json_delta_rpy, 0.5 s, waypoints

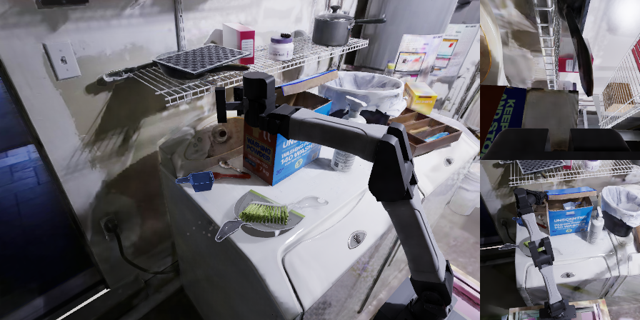R 588 0 325, 82 -57 -4, 5 1 100, 0. Camera 17 535 610, 65 -50 -57, -61 -79 1

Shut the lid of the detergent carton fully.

{"arm": {"position": {"x": -40.1, "y": -20.2, "z": -31.9}, "rotation": {"roll": 6.7, "pitch": 9.4, "yaw": -4.2}}}
